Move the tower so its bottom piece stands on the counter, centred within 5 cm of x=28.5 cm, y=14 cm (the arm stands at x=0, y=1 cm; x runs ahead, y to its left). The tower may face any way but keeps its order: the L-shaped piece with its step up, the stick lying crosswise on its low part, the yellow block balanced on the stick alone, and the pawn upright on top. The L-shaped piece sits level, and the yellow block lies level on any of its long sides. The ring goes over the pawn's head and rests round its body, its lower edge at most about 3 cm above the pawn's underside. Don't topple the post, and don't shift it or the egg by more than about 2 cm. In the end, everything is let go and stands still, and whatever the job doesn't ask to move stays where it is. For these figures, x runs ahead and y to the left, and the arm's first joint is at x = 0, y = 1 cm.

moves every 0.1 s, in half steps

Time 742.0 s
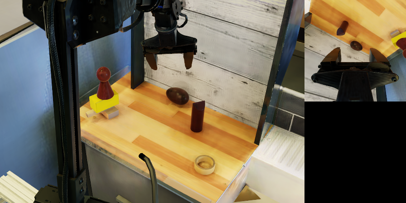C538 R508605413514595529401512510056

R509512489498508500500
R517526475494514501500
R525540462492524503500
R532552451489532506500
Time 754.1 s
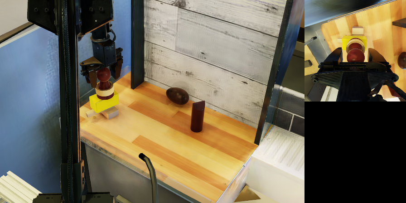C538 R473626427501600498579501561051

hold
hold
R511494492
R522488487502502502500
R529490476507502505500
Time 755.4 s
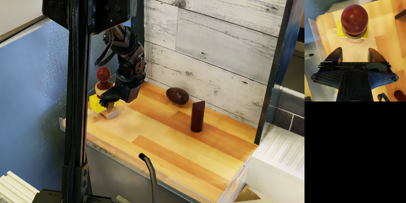C538 R480636419479594527577499564051

R505534505507506509500
R505520503503504506500
R501514504502502502500
R495510511504500501500
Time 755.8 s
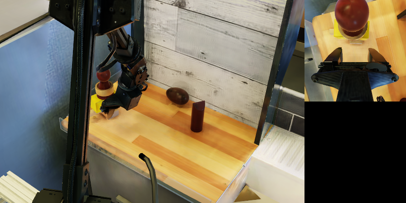C538 R479640420476592530578500563051

R493510511
R493508511502500502500
R495508511
R497510510
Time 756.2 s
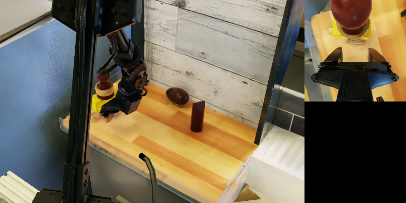C538 R479643420475592529578502562051

R496510513
R495504511
R497498508
R499496508
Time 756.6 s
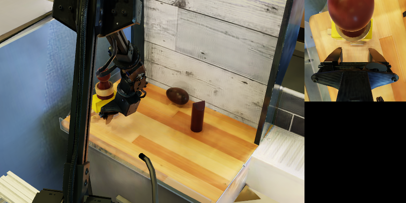C538 R478644421475592529578502562051

R499496508
R499496508
R499498508
R501498506
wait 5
R497504505502500500494
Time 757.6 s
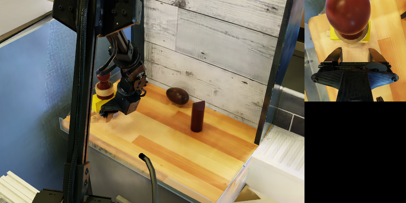C538 R478644422475592530578501562050

R495508509502500500494
R495508507500500502490
R493510505498502502493
R493512505
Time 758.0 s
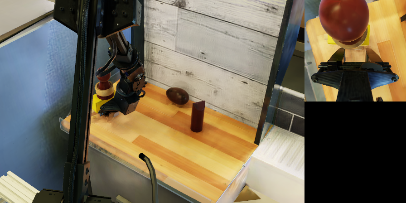C538 R478646423475592531578501562040

R495510505
R494508503
R496506501
hold
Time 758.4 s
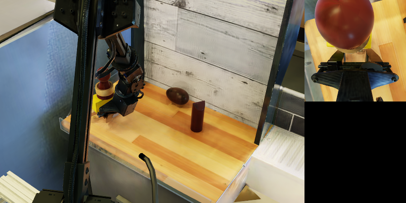C538 R477647424475592531578501563040

hold
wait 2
R500500500500504500494
R502500500500504500494
R500500498498500500488
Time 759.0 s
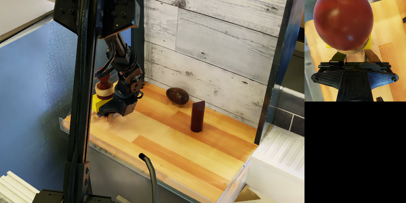C538 R477647424475592531579501561033

R500500498498500500488
R500500500500500500488
R500500500500500500488
R500500500500498500494
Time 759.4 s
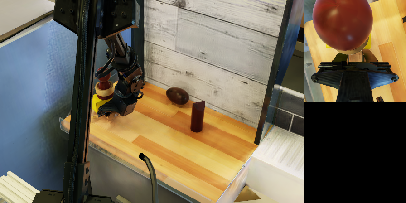C538 R477647424475592531579501561027

R502500500500500500494
R500496498500498500494
R499492496500494498504
R503492494
R505494491498500500500
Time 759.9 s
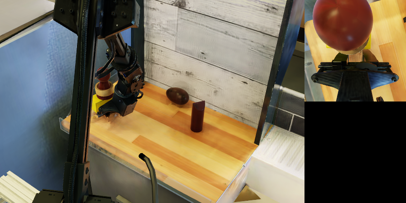C538 R477647424475592530579501562028

R509492493
R512490496
R515492492
R517492490502502500500
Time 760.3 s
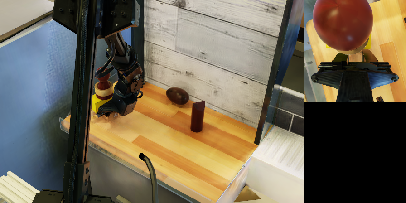C538 R477646423475592530578501563028

R520494485
R524494483
R526492482
R528492480
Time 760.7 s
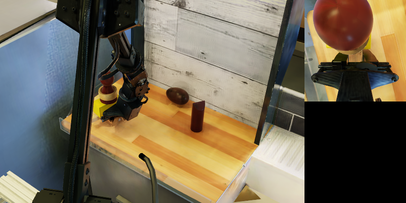C538 R480647419474592529577502564028

R529492478
R531494476
R533492475
R533494473502504502500
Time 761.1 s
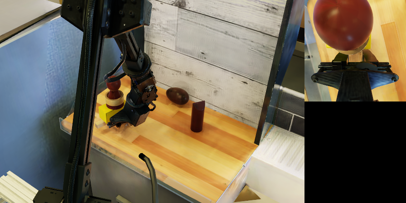C538 R484646414474592529577502564028

R533492473
R535494473
R533494475
R533494475
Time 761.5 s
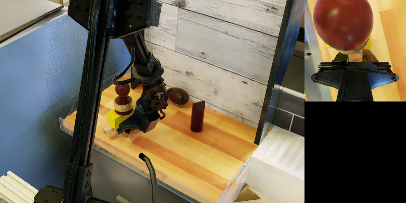C538 R488646410474592530577501564028

R531492476
R529492476
R525494478
R523494479
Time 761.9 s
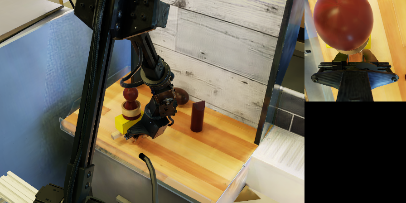C538 R493646406475592530577501564028

R520494481
R518494485
R513494490
R511498490
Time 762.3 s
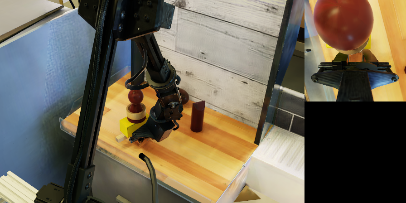C538 R495646403475592530578501563028

R509504491
R507502493
R507504493
R507506495
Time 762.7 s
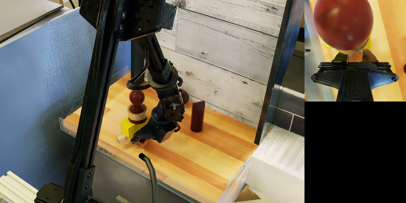C538 R495646403475592531577500563028

R508506497
R506506499
R504504499
R504502497
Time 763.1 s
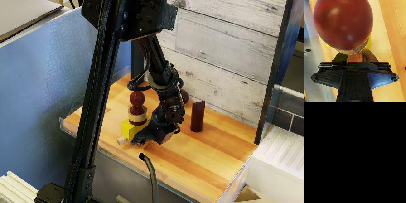C538 R496647403474592531578501563028

R503502495
R504502497
R504502497
R504502497
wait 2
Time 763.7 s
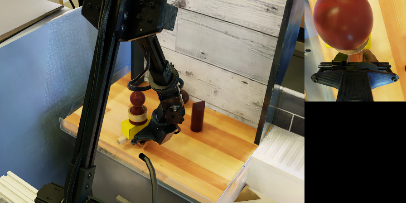C538 R496647403474591531578501563028

R502500498500502498514
R502500498500502498514
R502500502500500498510
hold
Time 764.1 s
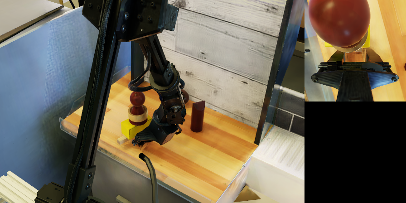C538 R496647403475592531578500562041

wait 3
R499490494
R500482488498498502500
R507470481
R517458475
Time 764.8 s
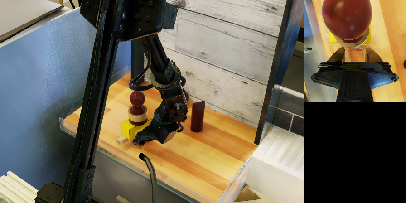C538 R497644400474592530577501564041

R524438470
R528422470
R520446483
R511478492
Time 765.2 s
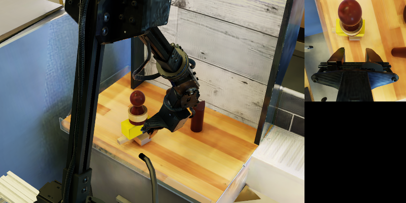C538 R501633397475592531578500563041

R501496496
R499500494
R499500494
R499498496
hold
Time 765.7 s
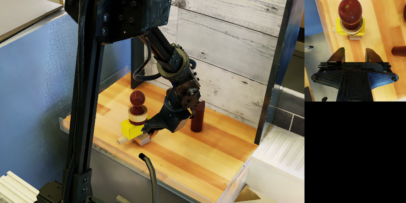C538 R501633396475592531578500563041

hold
hold
hold
hold
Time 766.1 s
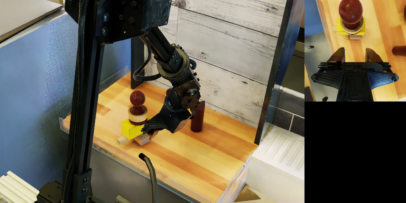C538 R501633396474592531578501563041

hold
hold
hold
hold
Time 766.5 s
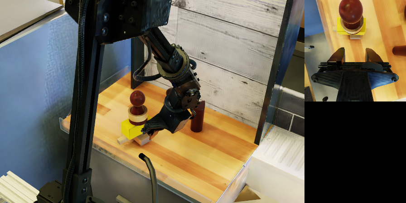C538 R501633396474592531578501563041

hold
hold
hold
hold
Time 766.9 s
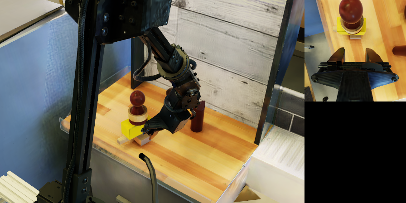C538 R501633396474592531578501563041

done
